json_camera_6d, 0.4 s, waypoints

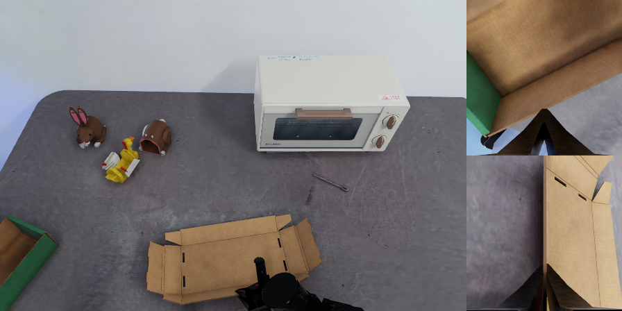R 16 280 663, -61 6 79, -14 -99 -3, 2. L -477 257 608, 10 58 81, 76 -57 32, 0. Camera 739, 1 -62 -79
{"right": {"position": [0.016, 0.280, 0.663], "rotation": [-0.782, 0.132, -0.609, -0.141, -0.989, -0.034], "gripper": 0.002}, "left": {"position": [-0.477, 0.257, 0.608], "rotation": [-0.645, -0.582, 0.496, 0.758, -0.570, 0.317], "gripper": 0.000}}

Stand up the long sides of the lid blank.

{"right": {"position": [0.003, 0.283, 0.663], "rotation": [-0.743, 0.113, -0.660, -0.134, -0.991, -0.019], "gripper": 0.000}, "left": {"position": [-0.467, 0.254, 0.611], "rotation": [-0.605, -0.602, 0.522, 0.787, -0.553, 0.274], "gripper": 0.000}}
